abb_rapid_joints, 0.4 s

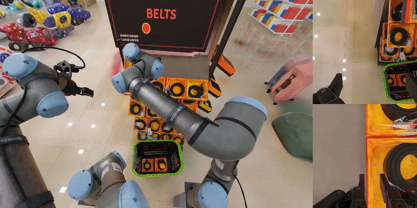R joints -38 -107 -71 -85 52 -215, 628 14 1269, 54 -31 -78, -82 2 -57, 24. L joints -45 -53 -110 -86 71 41, 369 364 1306, 48 1 -88, -1 -100 -2, 88. Camera -48 -45 1777, 64 4 -77, 8 -100 1
T_ROB_R: MoveAbsJ [-38.1,-106.8,-71.3,-85.3,52.0,-214.7], vmax, fine, tool0;
T_ROB_R: g_MoveTo 23.7;
T_ROB_L: MoveAbsJ [-45.2,-52.9,-109.5,-85.5,71.0,40.8], vmax, fine, tool0;
T_ROB_L: g_MoveTo 87.6;

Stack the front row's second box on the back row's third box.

T_ROB_R: MoveAbsJ [-38.9,-107.9,-71.7,-83.3,52.1,-215.7], vmax, fine, tool0;
T_ROB_R: g_MoveTo 23.6;
